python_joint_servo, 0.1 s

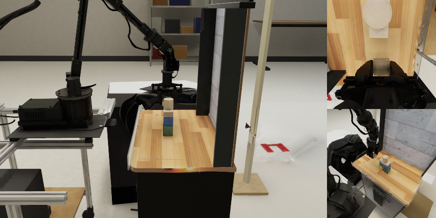R joints 17 12 30 1 48 -70, 275 78 74, -1 0 -100, -100 7 1, 30. Camera 198 -774 359, 7 94 -35, 100 -8 0
arm.servo_j([0.292, 0.215, 0.532, 0.015, 0.836, -1.230])
arm.gripper.move(0.030)

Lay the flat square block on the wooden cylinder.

arm.servo_j([0.294, 0.206, 0.526, 0.014, 0.844, -1.229])
arm.gripper.move(0.018)
